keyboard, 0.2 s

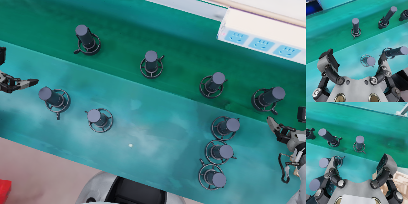R 400 714 107, 4 59 80, 100 -2 -4, 121. L -382 689 257, 53 58 61, 76 0 -65, 121. Camera 942, 0 98 21, 100 0 0

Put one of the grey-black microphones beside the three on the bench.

L> f3 s3 e1 x40
